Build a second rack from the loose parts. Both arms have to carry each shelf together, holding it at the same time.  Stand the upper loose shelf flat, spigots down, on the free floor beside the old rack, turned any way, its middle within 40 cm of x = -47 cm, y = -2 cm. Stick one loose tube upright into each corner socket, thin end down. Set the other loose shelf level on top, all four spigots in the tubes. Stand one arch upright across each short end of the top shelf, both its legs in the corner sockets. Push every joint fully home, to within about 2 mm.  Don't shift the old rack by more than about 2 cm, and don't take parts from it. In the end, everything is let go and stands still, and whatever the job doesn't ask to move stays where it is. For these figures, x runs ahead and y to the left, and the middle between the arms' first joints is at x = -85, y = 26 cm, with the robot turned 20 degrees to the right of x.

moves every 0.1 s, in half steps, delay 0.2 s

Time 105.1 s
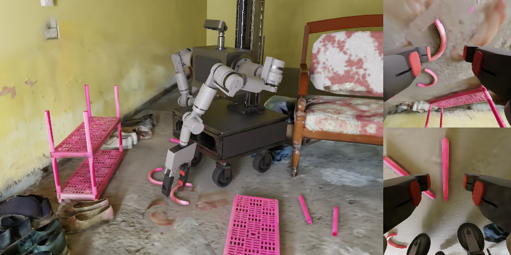C520 R518737882501600500597499525106e487663834 L479737655481597517434500425106e535571622

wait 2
L499500502e499498502
L501498503500496500500e500498500
L503494503503490497500e504498495
L503492505506486496500e505500491
L504490508508484494500e508500490
L504488508508480494500e508498488
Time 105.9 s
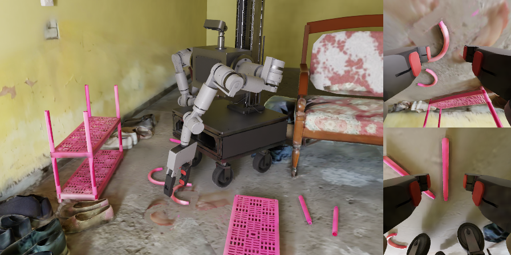C520 R518737882501600500597499525106e487663834 L481737656482597518437503422106e536571621

L508486509509476492500e511498487
L506484506509474490500e511498485
L510482503510470489500e512500483
L511482499510468489500e514498482
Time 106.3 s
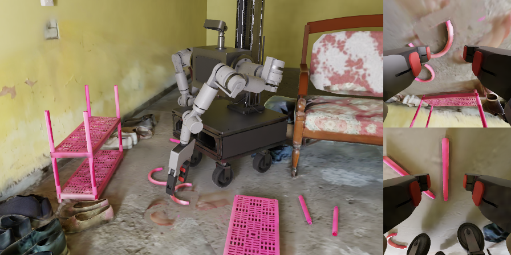C520 R518737882501600500597499525106e487663834 L482734658484596522451511414106e538571618

L513482498509466486500e515500480
L515480494509464484500e517500480
L516478489509464484500e517498480
L518478485507462484500e518498478
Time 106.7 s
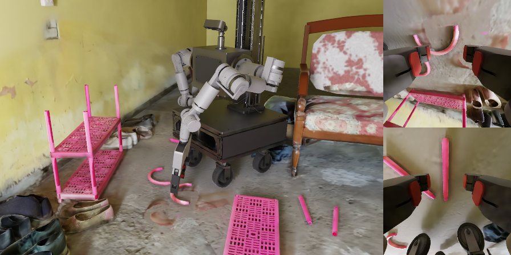C520 R518737882501600500597499525106e487663834 L484730658488596525475521406106e541571615

L517480480506460483500e519500479
L518480476503460484500e519500479
L521482473503460484500e519500479
L521482469502460482500e519500481
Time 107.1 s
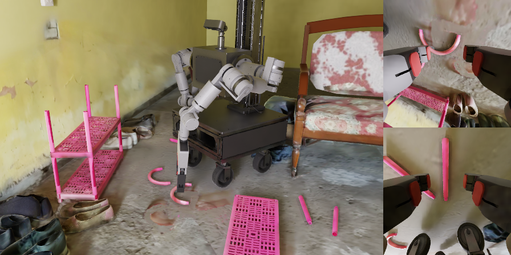C520 R518737882501600500597499525106e487663834 L488726654492596527506527404106e544571610

L519482466502458482500e518502483
L520482464501460484500e521500482
L523484463499462485500e521500482
L522484465497464484500e520500483
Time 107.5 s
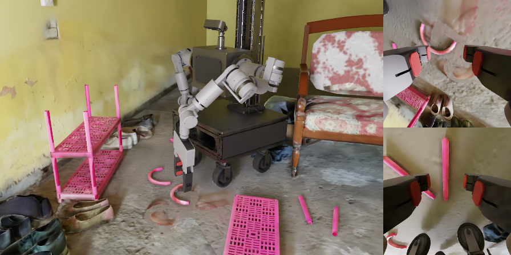C520 R518737882501600500597499525106e487663834 L492722648496596526538526411106e548571606

L521486463496464486500e518500485
L522488465498466487500e518498485
L519488466497470489500e516500489
L516488470497474491500e514500490
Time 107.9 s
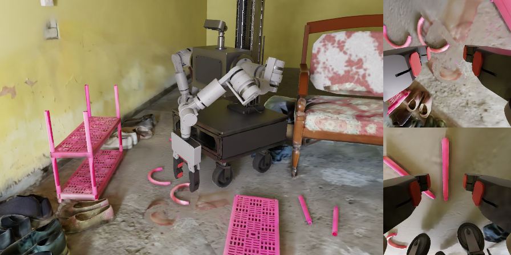C520 R518737882501600500597499525106e487663834 L497719641500597524563519424106e552571603

L513490473496478492500e511500491
L511494478498482493500e508500494
L509496486499488496500e506500496
L504496493499494497500e505500497
